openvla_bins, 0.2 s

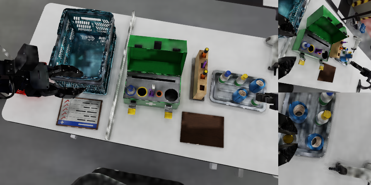R 481 15 879, 1 -10 99, 100 1 -1, 19. L -183 -31 703, 74 4 67, 25 91 -33, 45. Camera 913, 0 -33 -94

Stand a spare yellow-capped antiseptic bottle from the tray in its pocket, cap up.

129 127 127 129 128 128 22 128 128 128 128 128 128 116
